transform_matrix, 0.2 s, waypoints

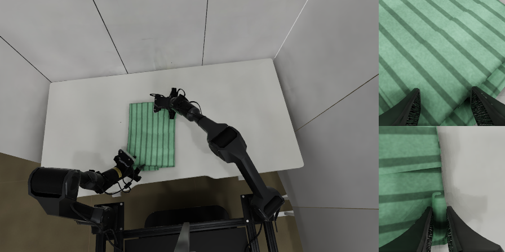R 494 42 24, 45 25 -86, 89 -15 42, 12. L 208 192 24, 44 -45 -77, -70 -72 2, 50. Camera 19 -30 983, 34 -2 -94, -6 -100 0
right matrix: 0.022 0.894 0.448 0.494 0.957 -0.148 0.250 0.042 0.290 0.423 -0.858 0.024; gripper: 0.012
left matrix: 0.560 -0.699 0.445 0.208 -0.534 -0.715 -0.451 0.192 0.634 0.015 -0.774 0.024; gripper: 0.050

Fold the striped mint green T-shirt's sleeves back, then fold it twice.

right matrix: 0.022 0.894 0.448 0.494 0.957 -0.149 0.250 0.042 0.290 0.423 -0.858 0.024; gripper: 0.000
left matrix: 0.565 -0.697 0.442 0.209 -0.538 -0.717 -0.443 0.193 0.626 0.012 -0.780 0.018
